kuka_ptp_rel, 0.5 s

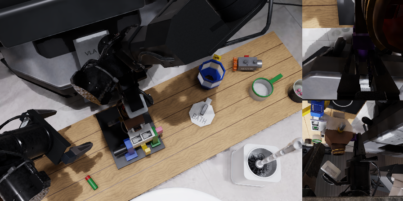R joints 29 100 -51 3 16 83, 226 -105 334, -28 54 -79, -88 -48 -2, 100. L joints -59 126 -56 -8 38 -54, 153 35 260, 3 1 -100, 9 -100 -1, 11. Camera 427 4 912, -33 12 -94, 34 94 0

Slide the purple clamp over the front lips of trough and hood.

R: GRIP(101.0)
L: PTP_REL {A1 -0.50, A2 0.74, A3 -2.07, A4 1.56, A5 0.16, A6 -0.51}
L: GRIP(0.0)
